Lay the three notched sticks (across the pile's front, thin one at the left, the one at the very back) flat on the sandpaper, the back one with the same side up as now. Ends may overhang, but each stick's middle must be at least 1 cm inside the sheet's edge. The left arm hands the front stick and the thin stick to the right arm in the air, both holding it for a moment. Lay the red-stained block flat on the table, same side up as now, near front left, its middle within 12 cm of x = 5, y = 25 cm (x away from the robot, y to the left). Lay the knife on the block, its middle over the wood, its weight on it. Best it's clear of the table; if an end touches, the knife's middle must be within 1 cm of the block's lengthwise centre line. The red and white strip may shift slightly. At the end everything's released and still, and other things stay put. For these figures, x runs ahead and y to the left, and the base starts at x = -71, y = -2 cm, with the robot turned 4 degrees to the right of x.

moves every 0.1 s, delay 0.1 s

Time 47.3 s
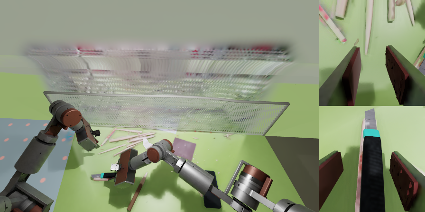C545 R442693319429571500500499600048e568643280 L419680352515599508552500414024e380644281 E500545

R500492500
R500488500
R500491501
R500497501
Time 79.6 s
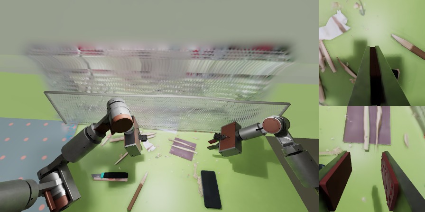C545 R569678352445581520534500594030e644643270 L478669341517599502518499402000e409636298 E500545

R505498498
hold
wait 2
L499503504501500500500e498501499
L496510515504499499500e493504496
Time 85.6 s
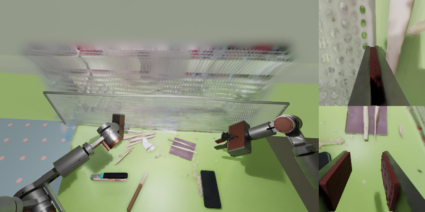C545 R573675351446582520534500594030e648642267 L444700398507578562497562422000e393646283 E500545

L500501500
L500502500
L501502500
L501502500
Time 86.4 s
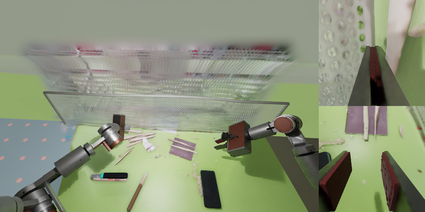C545 R573675351446582520534500594030e648642267 L445702399507578562497562422000e394646283 E500545

L500502500
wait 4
L500500499
L499501498
L500502499
L500504499
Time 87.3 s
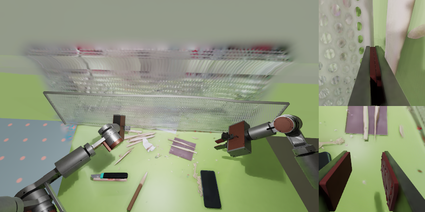C545 R573675351446582520534500594030e648642267 L445702399507578562497563422000e394646283 E500545

L500503500
L500502500
L500501497
L499500494500498500500
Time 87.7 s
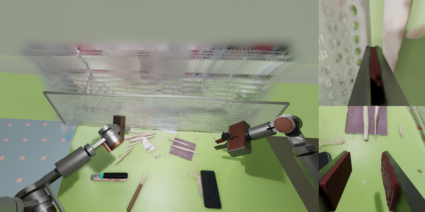C545 R573675351446582520534500594030e648642267 L445703398507578562497563422000e394646282 E500545

L499500491500495500500
L499500488500494500500
L499500487500495500500
L499500488500495500500
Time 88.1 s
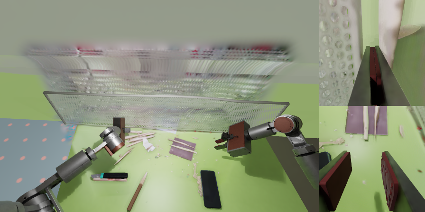C545 R573675351446582520534500594030e648642267 L445703394503578563503563422000e396649279 E500545

L499501490500495500500
L499501492500496500500
L500497495
L500493499
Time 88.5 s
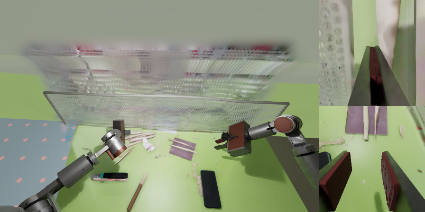C545 R573675351446582520534500594030e648642267 L444703390499578563508563423000e398650276 E500545

L500490500
L500487500
L500492500
L498498499494502497500
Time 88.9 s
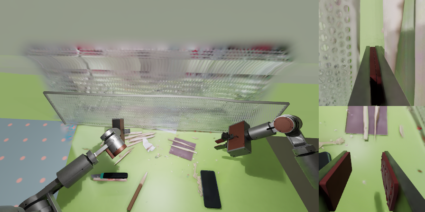C545 R573675351446582520534500594030e648642267 L444699390499578563508563423000e398650277 E500545

L496499497488503494500
L496498497486502493500
L497498498487503494500
L498498499492502496500
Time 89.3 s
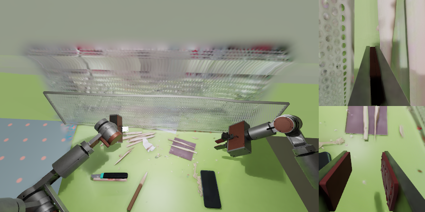C545 R573675351446582520534500594030e648642267 L443699389509588547509546412000e395646283 E500545

L497498499493501497500
L497499498491502496500
L498498499491502495500
L498498498492502496521
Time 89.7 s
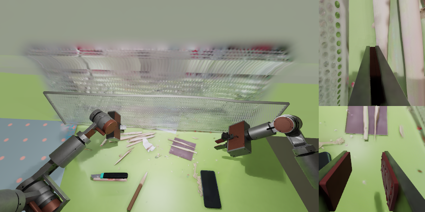C545 R573675351446582520534500594030e648642267 L442699388516592535509534406000e393642289 E500545

L498498498492502496521
L498498499493501497509
L498499500494501498500
L498495499496501498500
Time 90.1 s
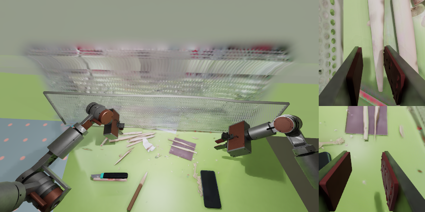C545 R573675351446582520534500594030e648642267 L441698387520595525508523403021e393638294 E500545

L499490499497501498500
L500494500
L499498501
L499500500
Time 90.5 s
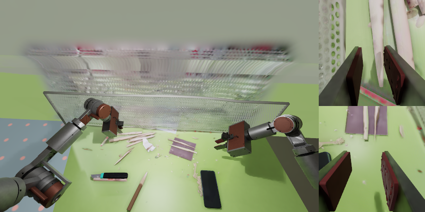C545 R573675351446582520534500594030e648642267 L441696387522595522508521402021e392636296 E500545

L500500499
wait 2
L499505498498498500500
L499511496496497500500
L499508497497498500500
L500508499
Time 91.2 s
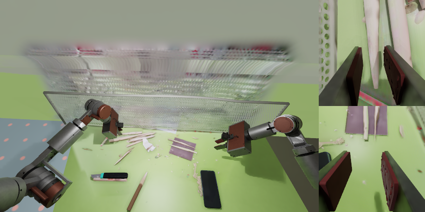C545 R573675351446582520534500594030e648642267 L440699386522596519510517402021e393636296 E500545

L500511500
L500510500
L500508500
L500506499
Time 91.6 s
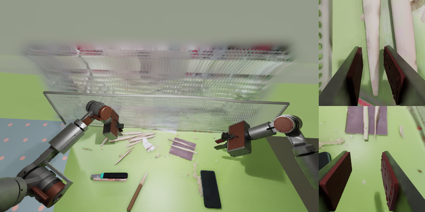C545 R573675351446582520534500594030e648642267 L440702387522596519511517402021e393636296 E500545

L500504499
L500503500
hold
hold
